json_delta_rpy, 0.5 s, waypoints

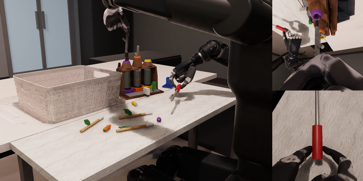R 384 -112 64, -28 50 -82, 89 47 -1, 17, tips 6 97 169, 8 139 178, -12 101 122, -23 102 122, -37 101 124. L 616 -41 280, -27 -66 -70, 92 -39 0, 8, tips 29 115 161, 30 150 165, 30 111 106, 50 114 101, 65 118 97. Camera -250 746 357, 69 -67 -28, -70 -72 0

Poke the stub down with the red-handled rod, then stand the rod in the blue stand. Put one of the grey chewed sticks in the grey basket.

{"right": {"position": {"x": 81.5, "y": -28.3, "z": 117.6}, "rotation": {"roll": -28.1, "pitch": -16.9, "yaw": 6.5}, "grip": 0.00, "thumb": {"thumb_x": 0.0, "thumb_y": 0.1, "thumb_z": 0.0}, "index": {"index_x": 0.0, "index_y": -0.4, "index_z": -0.1}}, "left": {"position": {"x": -5.6, "y": 186.0, "z": -16.9}, "rotation": {"roll": 15.3, "pitch": -6.5, "yaw": -2.2}, "grip": 0.00, "thumb": {"thumb_x": 0.0, "thumb_y": -0.7, "thumb_z": 0.2}, "index": {"index_x": 0.0, "index_y": 0.6, "index_z": 0.2}}}
